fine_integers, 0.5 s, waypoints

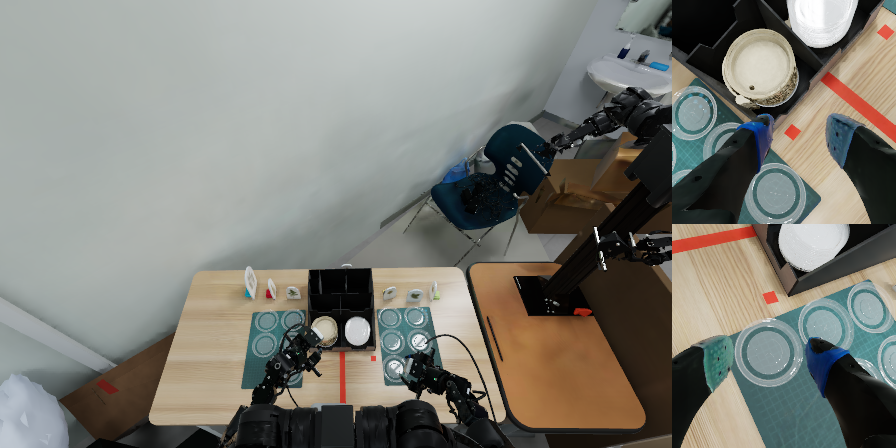R 226 -207 146, 50 60 -62, 86 -44 26, 46. L 284 78 183, 55 -42 -72, -72 -67 -15, 35. Camera -96 -10 1241, 65 1 -76, -1 -100 -2
22587,-20662,14606,-21592,-15156,-12244,4566,28352,7778,18328,25111,-11826,10849,3468

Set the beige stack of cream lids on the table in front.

21897,-22766,10806,-17085,-22806,-9829,1608,34160,3633,12866,28669,-16105,5054,2164
